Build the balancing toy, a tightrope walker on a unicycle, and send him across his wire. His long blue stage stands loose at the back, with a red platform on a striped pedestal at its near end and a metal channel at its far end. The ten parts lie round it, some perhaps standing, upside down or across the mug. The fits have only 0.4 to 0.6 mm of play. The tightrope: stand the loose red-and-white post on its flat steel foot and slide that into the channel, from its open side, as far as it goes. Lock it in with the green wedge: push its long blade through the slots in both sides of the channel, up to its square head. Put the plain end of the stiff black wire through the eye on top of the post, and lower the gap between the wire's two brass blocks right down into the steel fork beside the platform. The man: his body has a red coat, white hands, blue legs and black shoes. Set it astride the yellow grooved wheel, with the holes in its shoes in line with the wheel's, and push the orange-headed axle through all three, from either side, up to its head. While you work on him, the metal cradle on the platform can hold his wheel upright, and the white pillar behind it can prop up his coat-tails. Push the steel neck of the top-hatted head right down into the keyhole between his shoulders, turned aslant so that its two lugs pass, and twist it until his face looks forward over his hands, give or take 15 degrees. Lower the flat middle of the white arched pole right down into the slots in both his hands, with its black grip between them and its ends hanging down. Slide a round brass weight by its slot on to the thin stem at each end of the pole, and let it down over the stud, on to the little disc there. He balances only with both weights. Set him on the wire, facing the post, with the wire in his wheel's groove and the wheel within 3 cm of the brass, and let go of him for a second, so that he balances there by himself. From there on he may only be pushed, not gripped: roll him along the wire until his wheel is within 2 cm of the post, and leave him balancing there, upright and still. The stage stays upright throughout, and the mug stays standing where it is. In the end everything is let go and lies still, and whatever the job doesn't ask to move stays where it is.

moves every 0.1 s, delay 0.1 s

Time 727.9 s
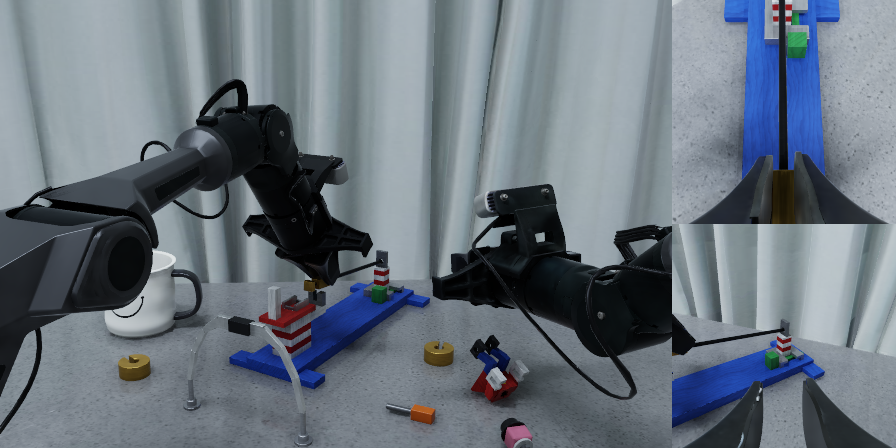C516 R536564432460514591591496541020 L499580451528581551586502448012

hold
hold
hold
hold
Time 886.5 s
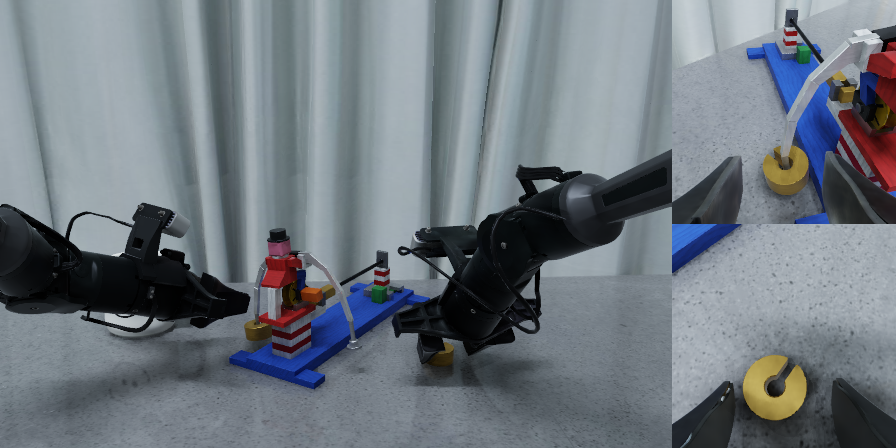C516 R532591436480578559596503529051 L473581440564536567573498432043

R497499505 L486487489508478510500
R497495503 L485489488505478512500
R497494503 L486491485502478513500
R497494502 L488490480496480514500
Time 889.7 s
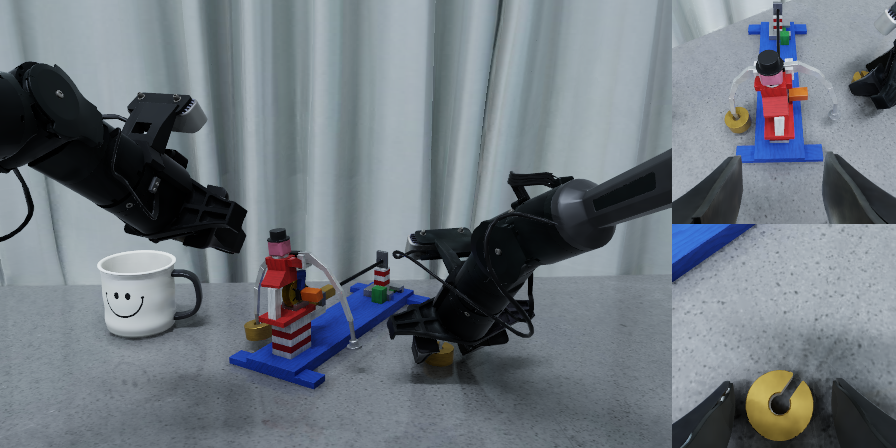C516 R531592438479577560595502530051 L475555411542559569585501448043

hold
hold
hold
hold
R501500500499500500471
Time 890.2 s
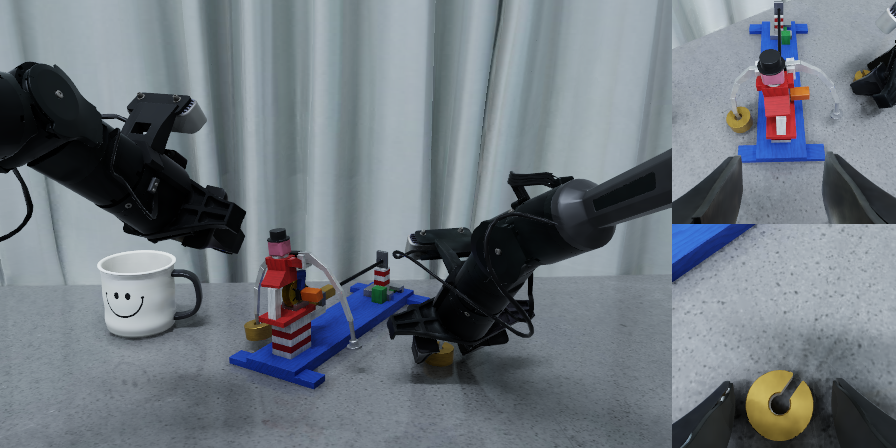C516 R531592438479577560595502530051 L474555411542559569585502447043

R500500500499500500471
R500500500499500499484
R500501500499500499489
R501501500500500500489
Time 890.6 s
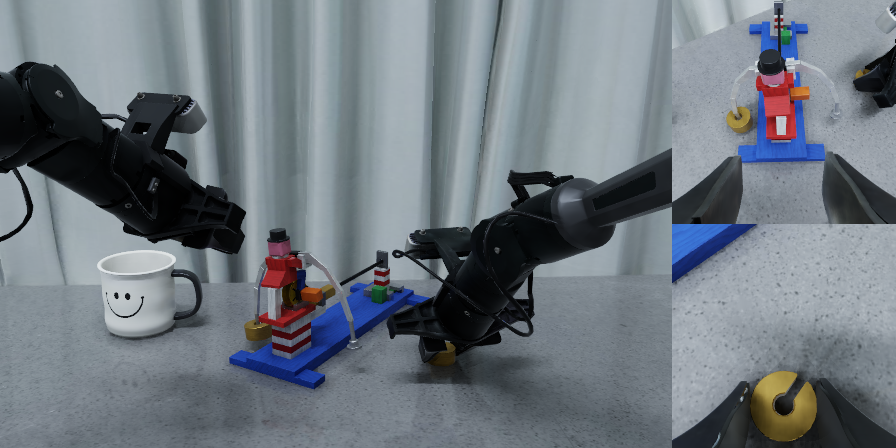C516 R531592438480578560595502530034 L474555411542559569585502447043

R500501500500500500489
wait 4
R502490498498500499490
R503480495497500498490
R501470489498498497490
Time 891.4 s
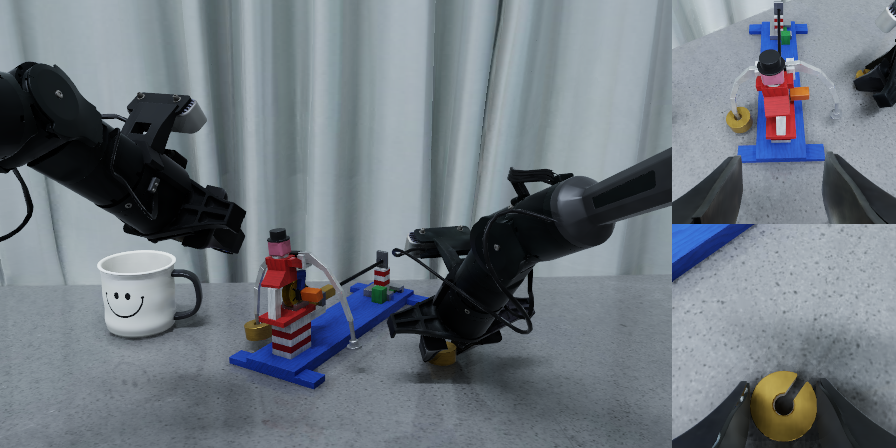C516 R531591438481579558595501530034 L474555411542559569585501447043

R498463483501496497490
R490466475502492495490
R483473469501489492490
R483482471501489492490
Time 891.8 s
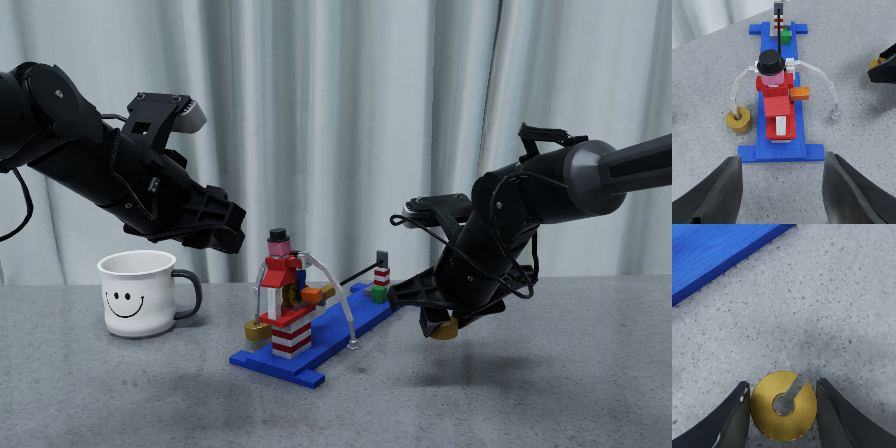C516 R529581433480579558594498535034 L474555411542559569585501447043

R478490474500488491490
R472494477500486491490
R476498483500489492490
R474498491501491495490
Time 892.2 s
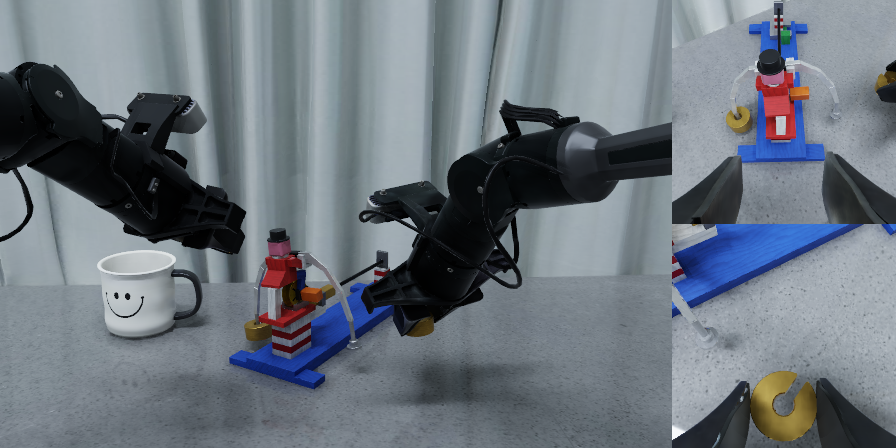C516 R521576424478580555587491548034 L474555411542559569585501447043

R474499497501493497490
R475502500501494498490
R479505500500495498490
R483505500500496498490
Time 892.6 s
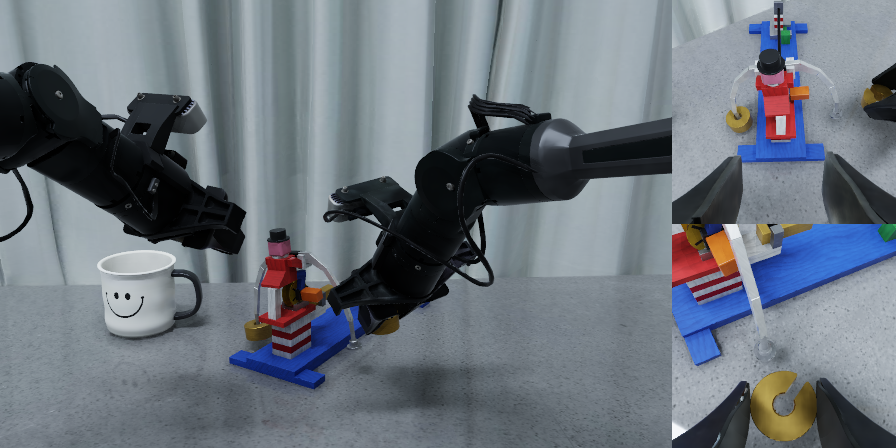C516 R512575422474580555583490555034 L474555411542559569585501447043

R489504501500497498490
R492505502500498498490
R494507502
R495509501
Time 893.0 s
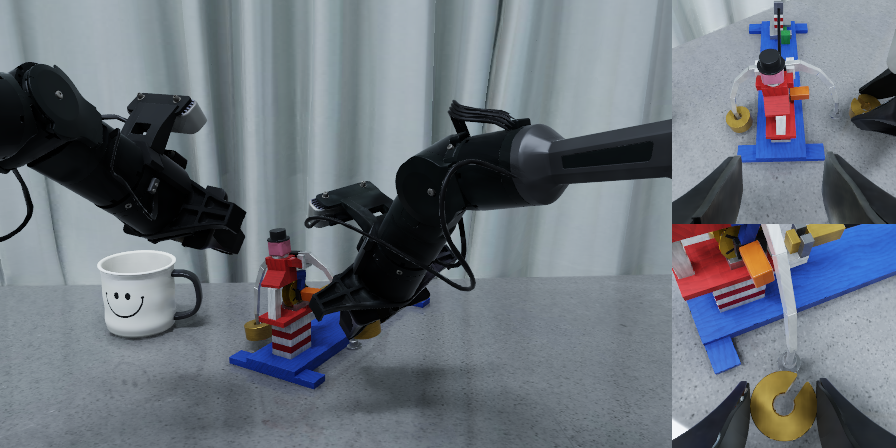C516 R507576422472580554581489557034 L474555411542559569585501447043

R495509502500498498490
R494508502
R494507503
R495504502
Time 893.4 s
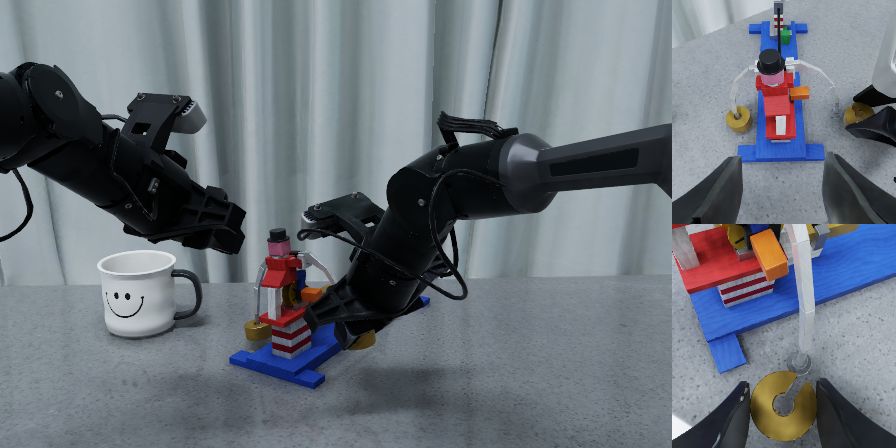C516 R506579422473581552580489559034 L474555411542559569585501447043

R497502503
R498500503
R499500503
R499499502
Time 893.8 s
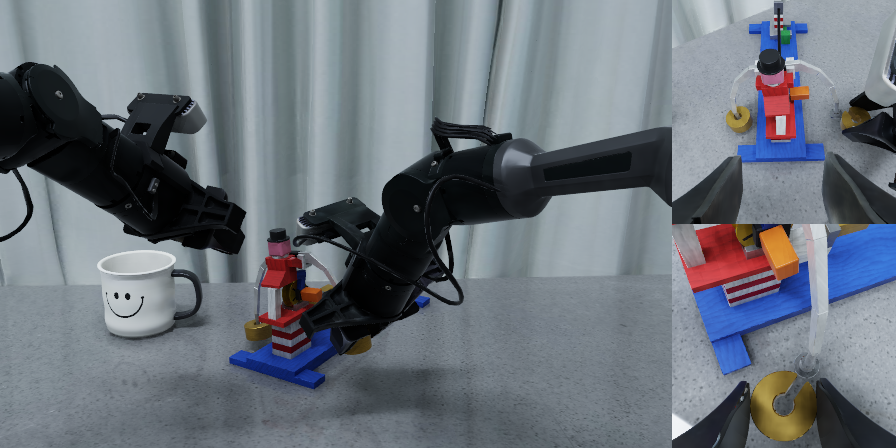C516 R505580422473581552580488559034 L474555411542559569585501447043

R499499502
R499499502
hold
hold
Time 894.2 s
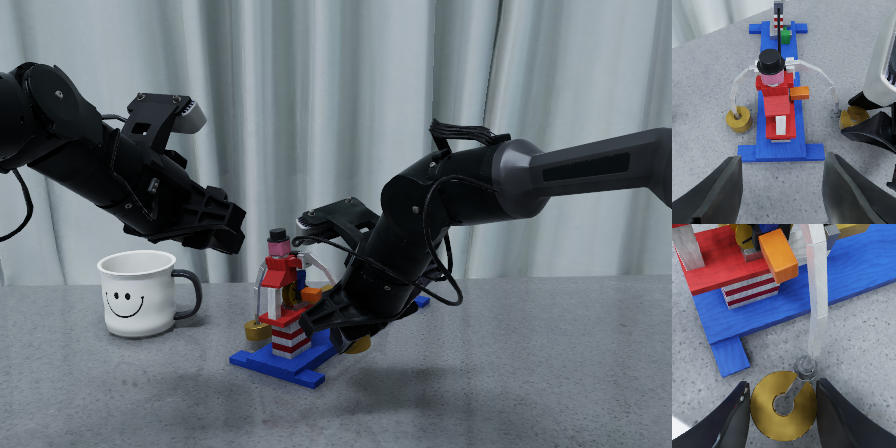C516 R505580422473580553580488559034 L474555411542559569585501447043

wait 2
R500502503
R500503505
R500503505
R500502503
hold
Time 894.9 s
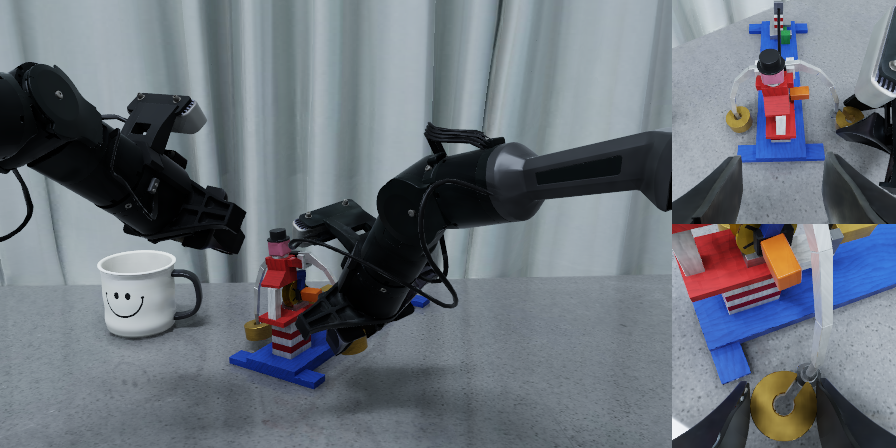C516 R504581423473580553579488559034 L474555411542559569585501447043

hold
hold
hold
hold
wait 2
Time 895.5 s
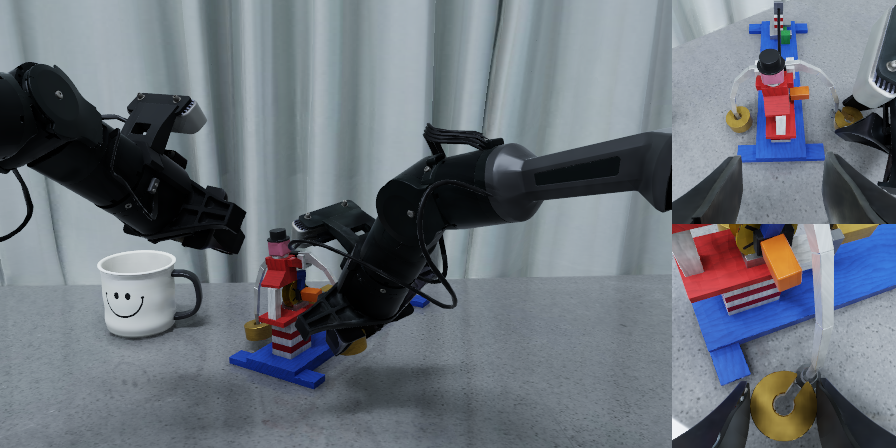C516 R504581424473580553579487560034 L474555411542559569585501447043

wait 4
R501499500
R501500501
hold
R501500502
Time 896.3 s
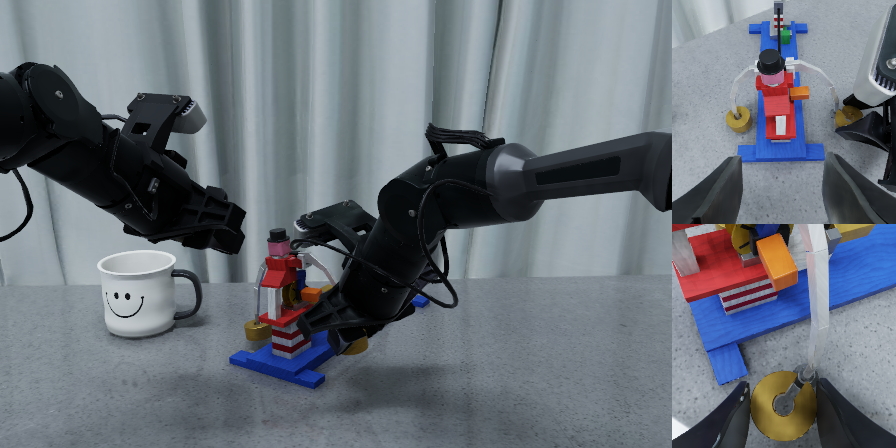C516 R504581424473580553579488559034 L474555411542559569585501447043

R500500502
R500500503
R500501503
R500502503
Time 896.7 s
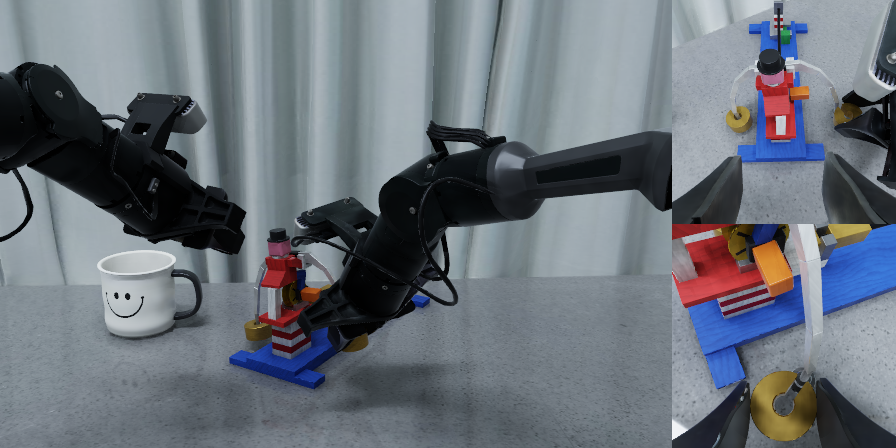C516 R504580425472580553579488559034 L474555411542559569585501447043

R501502503
R501502503
R501502503
R500502502
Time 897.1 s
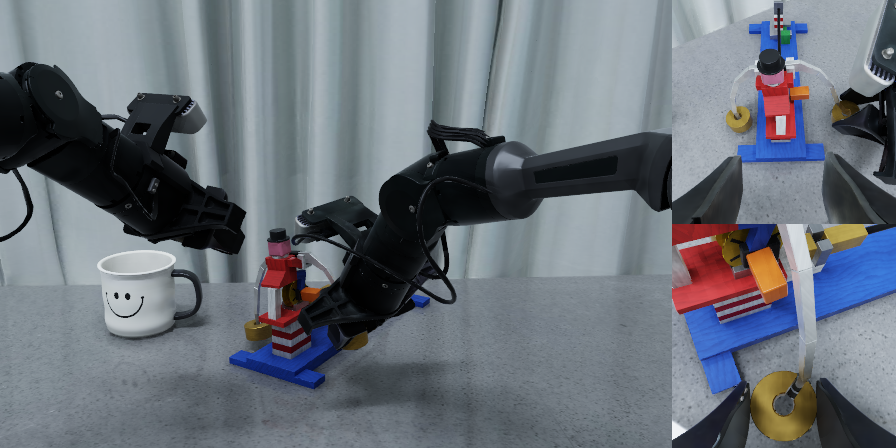C516 R504580426472580553579488560034 L474555411542559569585501447043

R500502501
R500502500
R500502499
R501503499
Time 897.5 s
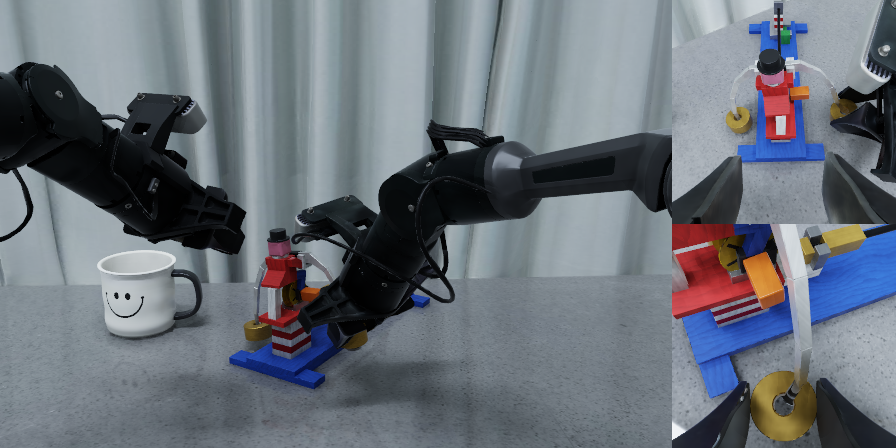C516 R504580426472580553579488560034 L474555411542559569585501447043

R501502499
R501502499
R501502499
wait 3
R500502501499500500490
R500502503498500501490
R500502504
R500500505
R499499505
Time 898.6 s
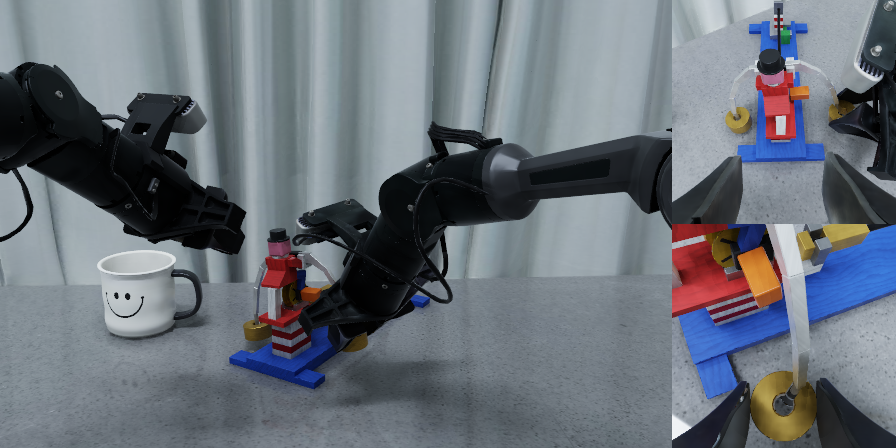C516 R504582427472581552579489560034 L474555411542559569585501447043

R499500504
R499500503
R499500503
R499500503
